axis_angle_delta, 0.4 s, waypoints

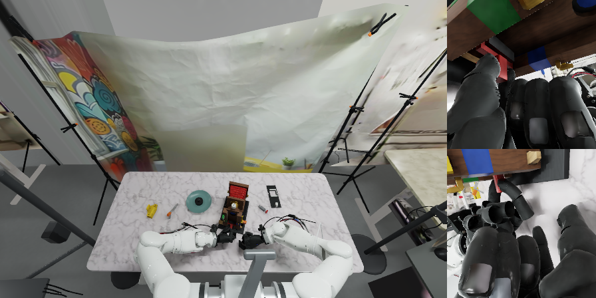R 349 -68 48, 26 27 -93, 37 -91 -16, 32, tips 15 -133 209, 29 -160 196, 12 -122 113, 25 -126 115, 25 -115 98. L 421 4 57, 86 -22 -47, -26 -97 -2, 13, tips -7 155 187, 2 164 189, -9 130 109, -4 127 98, 8 126 85. Camera -88 66 1320, 69 -1 -73, -1 -100 1

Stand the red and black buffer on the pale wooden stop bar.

right position: 0.0 0.0 0.0; gripper: 3.1; thumb: 0.0 0.0 0.0; index: 0.0 0.0 0.0; ring: 0.0 0.0 0.0; little: 0.0 0.0 0.0
left position: 0.0 0.2 -0.6; rotation: 0.74 0.21 0.64 0.3; gripper: 0.0; thumb: 0.0 0.0 0.0
